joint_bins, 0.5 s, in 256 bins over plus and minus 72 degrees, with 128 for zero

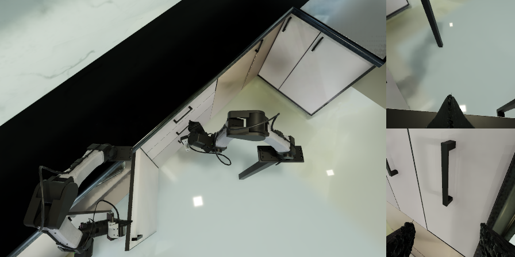R joints 83 135 54 32 43 -62, 169 15 334, 75 39 -54, 39 40 83, 60. L joints 174 132 68 -50 -52 -109, -295 296 367, 17 -81 -57, -98 -10 -16, 0. Camera -234 20 1358, 36 0 -93, 0 -100 0

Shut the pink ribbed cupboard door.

128 128 128 128 128 128 163 128 127 127 128 129 128 0
